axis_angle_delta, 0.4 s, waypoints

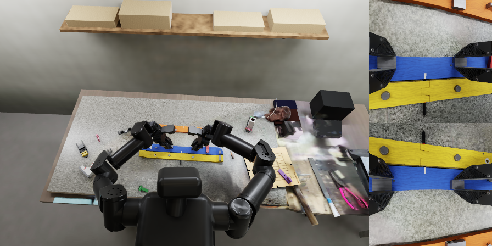R 484 -67 34, 0 42 -91, 100 -2 -1, 20. L 488 85 35, -1 -43 -90, -100 3 0, 20. Camera -151 -37 1344, 53 2 -85, 5 -100 0

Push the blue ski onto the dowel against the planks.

right position: -0.4 0.0 -0.1; rotation: -0.36 0.74 0.57 0.1; gripper: 0.0
left position: -0.4 0.1 -0.1; rotation: 0.22 0.97 -0.02 0.2; gripper: 0.0
